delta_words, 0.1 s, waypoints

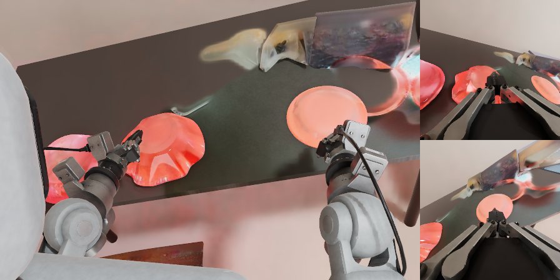R 94 719 517, 8 46 88, 91 34 -25, 0. L -338 694 565, 17 40 90, 94 -34 -3, 0. Camera 844, -19 79 59, 97 24 0

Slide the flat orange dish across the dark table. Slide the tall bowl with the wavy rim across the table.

R left 2 up 1 away 30 tipnear 2 cw 2 tipleft 4 L right 1 up 4 away 20 tipnear 2 ccw 3 tipright 5
